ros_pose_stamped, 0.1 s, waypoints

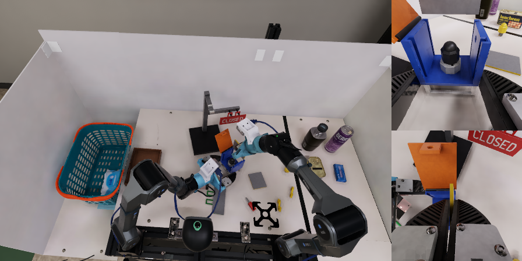R 337 -117 168, 43 31 -85, 60 -80 1, 5. L 303 -73 44, 58 -75 -32, -79 -62 0, 80. Camera -142 44 952, 57 2 -82, 6 -100 1
right_pose: {position: {x: 0.3366, y: -0.1175, z: 0.1678}, orientation: {x: -0.912, y: -0.305, z: -0.262, w: 0.084}}
right_gripper: {position: 0.0046}
left_pose: {position: {x: 0.3032, y: -0.0734, z: 0.0442}, orientation: {x: 0.730, y: -0.356, z: 0.524, w: 0.255}}
left_gripper: {position: 0.0803}

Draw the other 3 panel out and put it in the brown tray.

right_pose: {position: {x: 0.3347, y: -0.1171, z: 0.1740}, orientation: {x: -0.911, y: -0.305, z: -0.265, w: 0.086}}
right_gripper: {position: 0.0000}
left_pose: {position: {x: 0.3029, y: -0.0736, z: 0.0442}, orientation: {x: 0.734, y: -0.358, z: 0.519, w: 0.254}}
left_gripper: {position: 0.0391}
